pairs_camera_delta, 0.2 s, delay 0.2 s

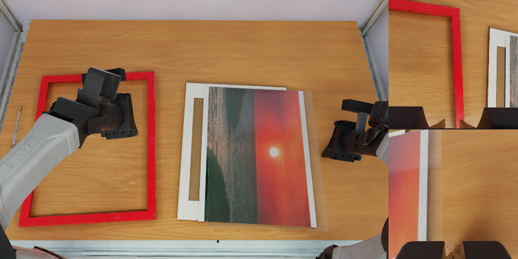R 362 71 880, -23 -3 97, 96 16 23, 0. L -157 10 797, 21 -5 98, 97 -11 -22, 21. Camera 843, 2 -40 -92

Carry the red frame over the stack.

L: position x=-61 y=+4 z=+3 rotation rx=+0.8 ry=-3.6 rz=+1.7 grip=+5
